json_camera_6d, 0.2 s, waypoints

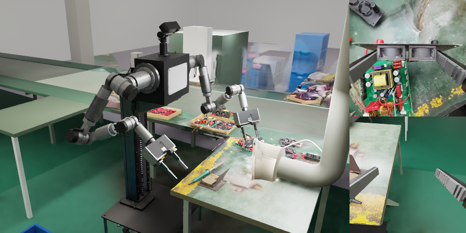R 22 241 1335, 69 71 -16, -49 29 -82, 92. L 459 133 1836, 21 98 -4, -88 17 -44, 83. Base. Camera 851, 0 -94 -34
{"right": {"position": [0.022, 0.241, 1.335], "rotation": [0.536, -0.644, -0.546, -0.487, 0.292, -0.823], "gripper": 0.092}, "left": {"position": [0.459, 0.133, 1.836], "rotation": [0.423, -0.127, -0.897, -0.882, 0.170, -0.440], "gripper": 0.083}, "base": [0.000, 0.000, 0.000]}

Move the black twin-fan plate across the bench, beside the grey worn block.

{"right": {"position": [0.022, 0.241, 1.335], "rotation": [0.536, -0.645, -0.545, -0.487, 0.291, -0.823], "gripper": 0.092}, "left": {"position": [0.412, 0.147, 1.820], "rotation": [0.562, -0.217, -0.798, -0.766, 0.228, -0.602], "gripper": 0.042}, "base": [0.000, 0.000, 0.002]}
